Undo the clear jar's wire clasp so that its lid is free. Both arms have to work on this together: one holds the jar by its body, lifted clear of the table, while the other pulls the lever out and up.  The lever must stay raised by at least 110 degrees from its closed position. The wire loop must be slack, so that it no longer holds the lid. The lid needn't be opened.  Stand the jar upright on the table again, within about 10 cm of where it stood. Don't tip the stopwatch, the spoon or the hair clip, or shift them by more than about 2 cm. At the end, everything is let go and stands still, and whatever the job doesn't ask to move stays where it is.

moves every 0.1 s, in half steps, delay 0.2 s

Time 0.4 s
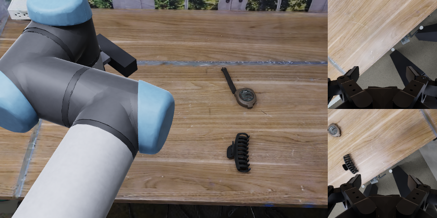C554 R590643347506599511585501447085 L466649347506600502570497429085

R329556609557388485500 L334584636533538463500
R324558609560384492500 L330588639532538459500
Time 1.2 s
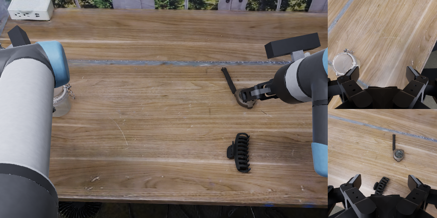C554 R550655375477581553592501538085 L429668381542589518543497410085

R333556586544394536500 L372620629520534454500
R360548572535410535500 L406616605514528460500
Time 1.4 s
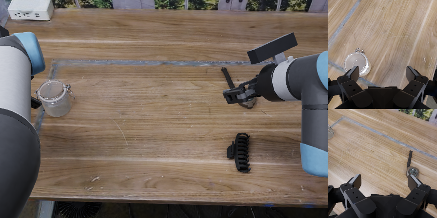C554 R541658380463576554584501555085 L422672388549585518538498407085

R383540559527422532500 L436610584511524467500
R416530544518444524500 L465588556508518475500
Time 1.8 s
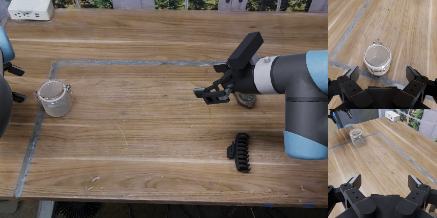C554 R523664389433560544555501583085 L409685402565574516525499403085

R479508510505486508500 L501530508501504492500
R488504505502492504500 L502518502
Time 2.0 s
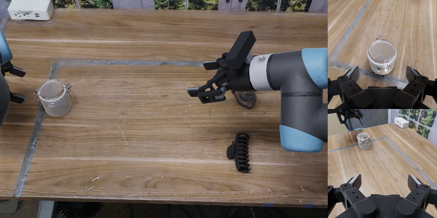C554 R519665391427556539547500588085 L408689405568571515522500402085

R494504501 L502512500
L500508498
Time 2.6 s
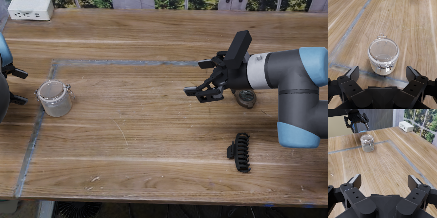C554 R518666392424554536543500590085 L408692405570569515521500402085

hold
hold
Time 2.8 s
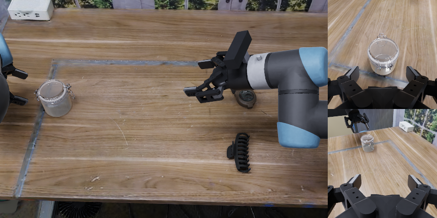C554 R517666392424554536543500590085 L408692405571569515521500402085

hold
R494502505500496502500 L512508503
R487504507500490504500 L522514504
R467508517503478510500 L541532508
R452514527505466514500 L557548511
R435518534508454519500 L567560512
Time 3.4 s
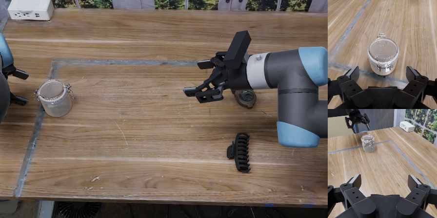C554 R517666392423553535541500591085 L409693405571569515521500402085

R424522541508444523500 L572566513
R414524546507438527500 L567564512
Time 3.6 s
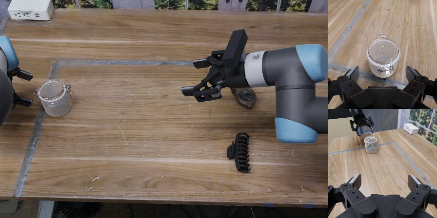C554 R513667394418550529533501594085 L413696406570569515521500402085

R410526549505436530500 L563560510
R412526548503438530500 L553550507
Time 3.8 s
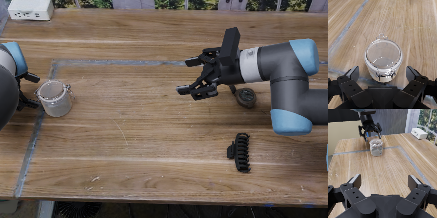C554 R510669396414547522525501597085 L416699407570569515521500402085

R416524546501440530500 L545542506
R427520539500448526500 L533530505
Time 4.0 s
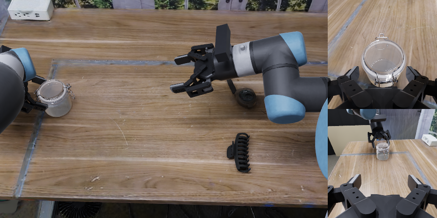C554 R503671400409540507508501600085 L420703408570569515521500402085

R439516534500456522500 L524522504
R454510524500468516500 L518516502498500500475
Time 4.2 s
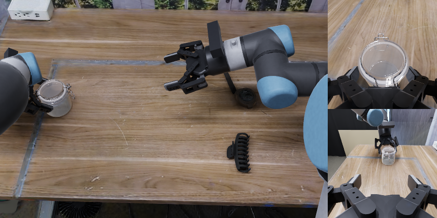C554 R498672402406535495495501600085 L422706408570569515521500402085

R467506517499478512500 L514512501498500500475
R479502510499486508500 L510508499498500500475
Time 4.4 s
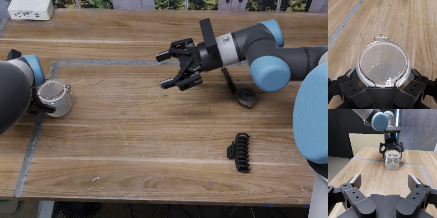C554 R495673404406531487486501599085 L423707409570569515521500402085

R488502505500492504500 L508506499
R494500503 L506504497500502500484
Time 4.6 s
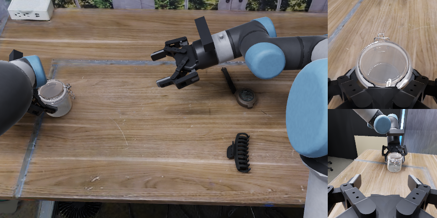C554 R493674405406529483482501598085 L424707409570569515521500402076

L506506497500502500484
L506506497500502500484
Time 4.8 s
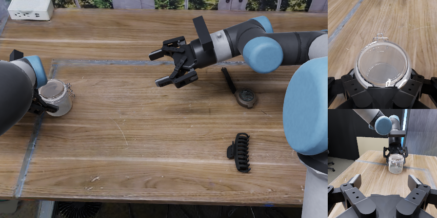C554 R493674405406528481481501598085 L424707409570569515521500402076

L506506497
L504506498
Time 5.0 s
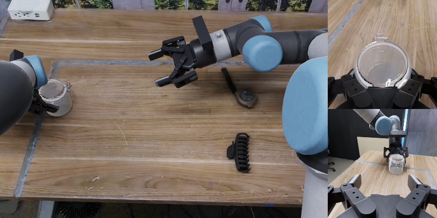C554 R493674405406528481480500598085 L424707409570569515521500402076

L504506498
L504506498
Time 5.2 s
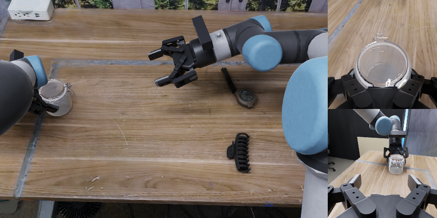C554 R492674406406528481480500598085 L424707409570569515521500402076

R496502500500500502473 L506490497
R492502499498500502473 L508476495
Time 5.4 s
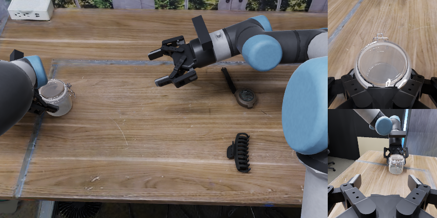C554 R492674406406528481480500598085 L424707409571569515521500402076

R484504498498500504473 L527448491501502492490
R476504496499500506490 L547422488504504482490
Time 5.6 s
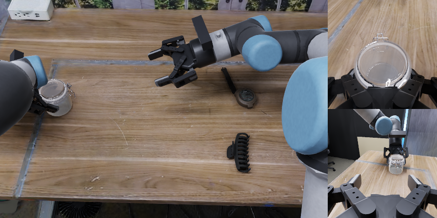C554 R492674406406528481480500598085 L424707409571569515521500402076

R469506493499500508487 L575406481509506469490
R463506493499500510500 L598400477512508459490
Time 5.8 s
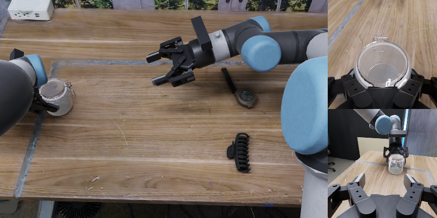C554 R492674405406527481480500598064 L425705408571569514520499402076

R461508492497500510500 L618404473514510453490
R459510490497500510500 L632412469515510448490
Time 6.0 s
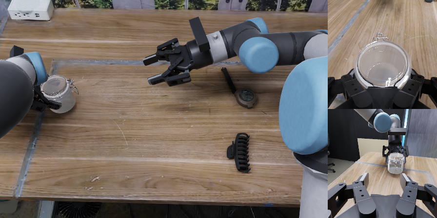C554 R489674405405525481480500598058 L430699407577563515519500402076

R459510490497502510500 L639422467515510446490
R459510490497502510500 L641430465513510447490
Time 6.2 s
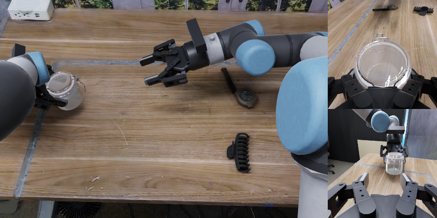C554 R488675405405524480480500598058 L436695406581556514517500402076

R465510491497502508500 L628442468512508453490
R469508491497500508500 L614452471510508459490
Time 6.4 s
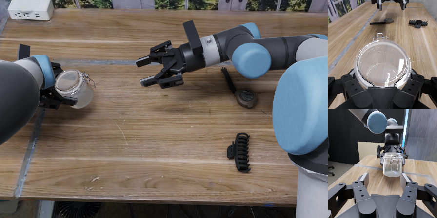C554 R484675404404521481480500598058 L446689403589544514515502401076

R477508492499500506500 L586464478509504469490
R483506494 L563472484506504477490
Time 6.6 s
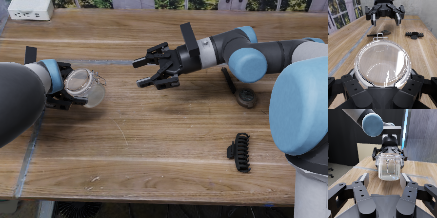C554 R483676404404520481480500598058 L452687402592536513514502401076

R489504495 L541480490505502485490
R494502497 L524486494503502492490
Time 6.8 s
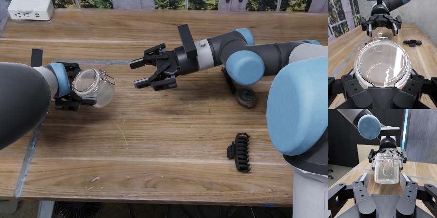C554 R481676404404518481480500598058 L459685400595528513512503401076

R498502496 L514488497
R500502496 L508490497
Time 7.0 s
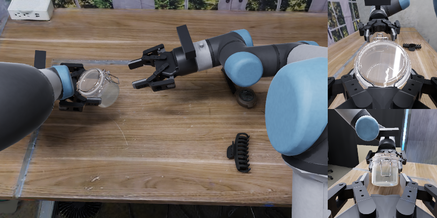C554 R480676403404518481480500598058 L460684400596526513512503401076

R500502498 L504492500
L504492500
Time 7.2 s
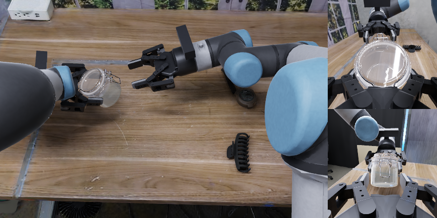C554 R480676403404518481480499598058 L461684400596525512512503401076

L502492500
L502494500
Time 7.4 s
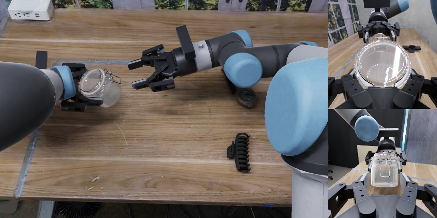C554 R480676403403518481480500598058 L461684400596525512512503401076

hold
hold
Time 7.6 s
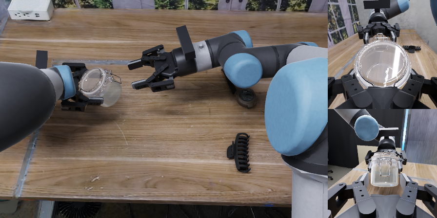C554 R480676403403517481480500598058 L461683400596524512512504401076

hold
hold
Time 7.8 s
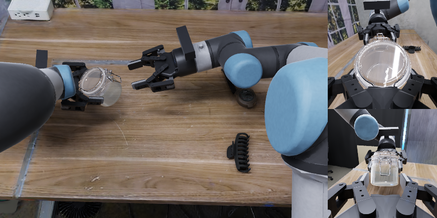C554 R480676403403517481480500598058 L462683400596524512512504401076

hold
R490502499500500500475
R480504496500502500475
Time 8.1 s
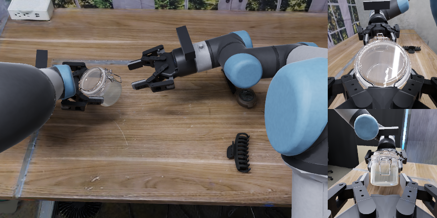C554 R480676403403517481480500598058 L462683399596524512512504401076

R469506495500502500475
R461506494
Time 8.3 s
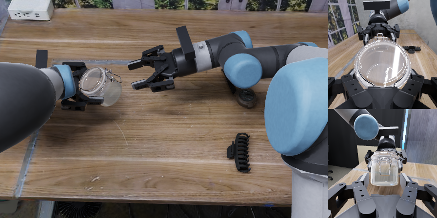C554 R480676403403517481480500598058 L462683399596524512512504401076

R463506493500502500489
R467506493
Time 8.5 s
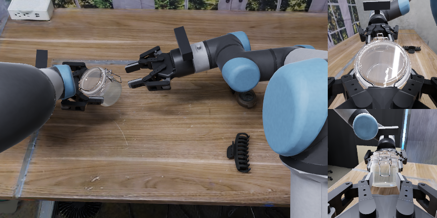C554 R478677403403517481481500598033 L462683400596524512512504401076

R475504494
R482504496
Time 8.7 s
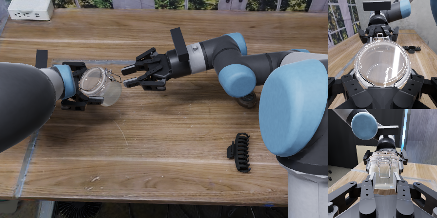C554 R476677403403517481481500598033 L462683400596524512512504401076

R488502497500500500489
R494502497500500500489
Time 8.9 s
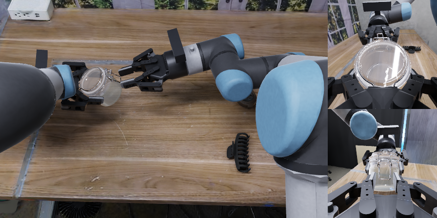C554 R474677402403517482481500598033 L462683400596524512512504401076

R496500498500500500477
R498500498500500500477
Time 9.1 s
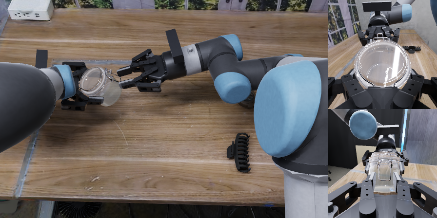C554 R473678402403517482481500598033 L462683400596524512512504401076

R500498500500500496486
R502498498501500490487 L498500500498500504490
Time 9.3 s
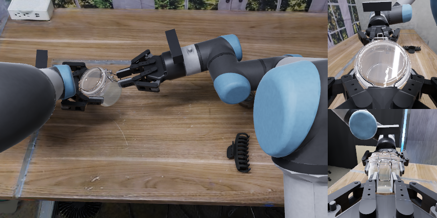C554 R473678402403517482482500598023 L462683399596525512512504401076

R506494499504500476488 L496498498499500508490
R510490501506500461490 L494496499497500512490
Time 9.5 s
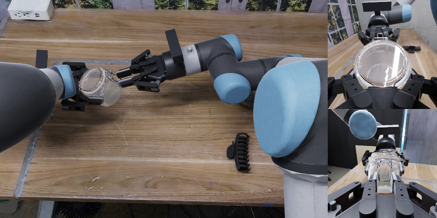C554 R473678402403518482482500598023 L462683399596525512512504401076

R512482501511500445490 L492492499498500518490
R514476503514500432490 L490490499496500522490
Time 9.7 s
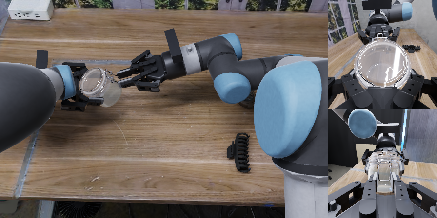C554 R473678402404522482482501598023 L461683399596526512511503401076

R514470503517500420490 L488486501496500526490
R515466505518500414490 L488486501497500528490
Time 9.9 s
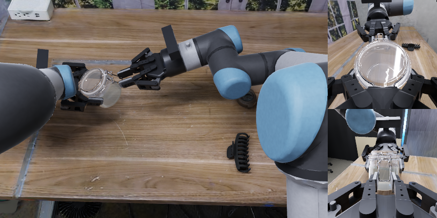C554 R474678402407532482481501598023 L461683399595529512511503401076

R514462503520500410490 L488484501497500530490
R512458503519500406490 L488482499497498530490
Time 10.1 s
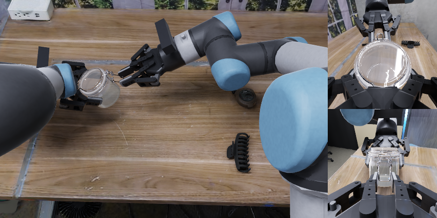C554 R475676402415551483481501598023 L460683399593536511511502401076

R508456501521500406490 L488482499497498532490
R506456501521500404490 L488482499497500532490
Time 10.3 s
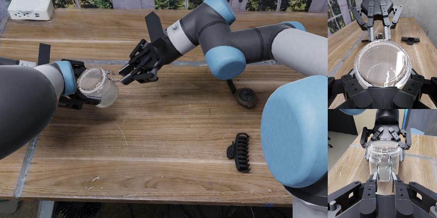C554 R476675402424563485481501598023 L460683399591540510511501401076

R502456500521500404490 L488482499495500533490
R500456500521500404490 L488482499495500533490
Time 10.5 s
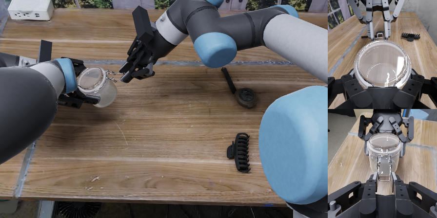C554 R476673403442580488481501598023 L459682399587547510511501401076

R496456498519500408490 L488480501495500533490
R494458499520500410490 L488482501495500531490
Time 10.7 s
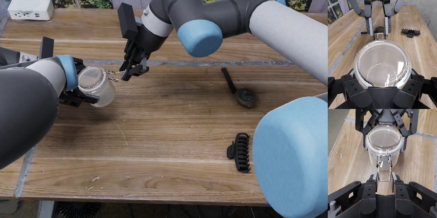C554 R476671402459591491481501598023 L458681398584553509511500401076

R492462499518500418490 L490482501497500528490
R490466499517500426490 L490484501496500526490
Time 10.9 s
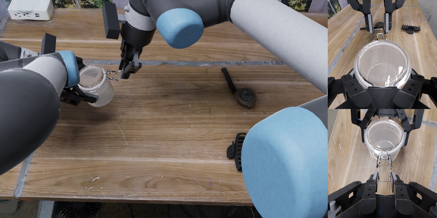C554 R476670402478597495481501598023 L458681398581559508511500401076

R490472499514500438490 L492486503498500522490
R492476499511500451490 L492488503500500518490
